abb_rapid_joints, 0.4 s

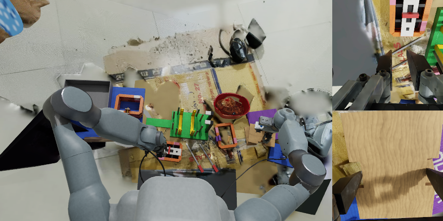R joints -15 42 -49 42 -2 -1 -55, 451 -521 84, -1 -1 -100, 99 -16 -1, 84. L joints -36 -67 113 -114 103 -28 3, 295 26 239, 0 -26 -97, 100 -4 1, 19. Camera 71 31 1518, 33 1 -95, 6 -100 1
T_ROB_R: MoveAbsJ [-15.4,41.6,-49.0,42.1,-1.8,-0.6,-55.3], vmax, fine, tool0;
T_ROB_R: g_MoveTo 83.9;
T_ROB_L: MoveAbsJ [-36.1,-67.0,112.5,-114.5,103.4,-27.9,3.5], vmax, fine, tool0;
T_ROB_L: g_MoveTo 19.0;

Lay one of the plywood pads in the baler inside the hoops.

T_ROB_R: MoveAbsJ [-9.5,31.1,-46.1,63.7,2.7,-13.4,-67.5], vmax, fine, tool0;
T_ROB_R: g_MoveTo 43.1;
T_ROB_L: MoveAbsJ [-37.2,-66.7,114.6,-117.0,102.9,-26.5,5.2], vmax, fine, tool0;
T_ROB_L: g_MoveTo 19.3;
